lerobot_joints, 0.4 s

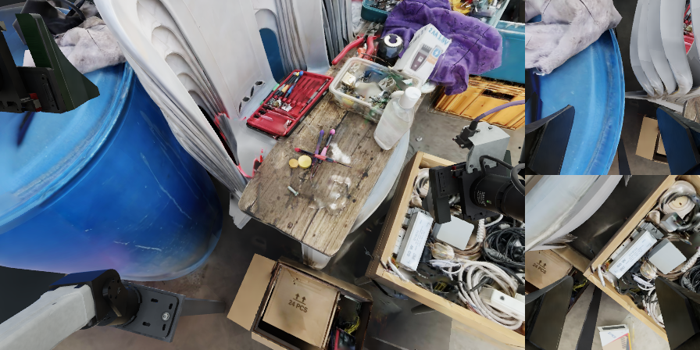R joints 3 86 38 -7 -13 -18, 318 -270 26, 55 26 -80, 42 -91 0, 86. L joints 17 59 75 -52 13 9, 276 364 305, 82 1 -57, 1 -100 0, 87. Camera 62 0 558, 42 18 -89, 20 -97 -10
{"right_j1.pos": 3.2, "right_j2.pos": 85.6, "right_j3.pos": 37.6, "right_j4.pos": -6.8, "right_j5.pos": -13.0, "right_j6.pos": -17.7, "right_grip.pos": 99, "left_j1.pos": 16.9, "left_j2.pos": 59.2, "left_j3.pos": 75.3, "left_j4.pos": -52.1, "left_j5.pos": 13.1, "left_j6.pos": 9.1, "left_grip.pos": 100}

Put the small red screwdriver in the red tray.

{"right_j1.pos": 14.0, "right_j2.pos": 66.4, "right_j3.pos": 43.3, "right_j4.pos": -31.0, "right_j5.pos": -20.0, "right_j6.pos": -26.9, "right_grip.pos": 100, "left_j1.pos": 16.9, "left_j2.pos": 59.2, "left_j3.pos": 75.3, "left_j4.pos": -52.1, "left_j5.pos": 13.1, "left_j6.pos": 9.1, "left_grip.pos": 100}
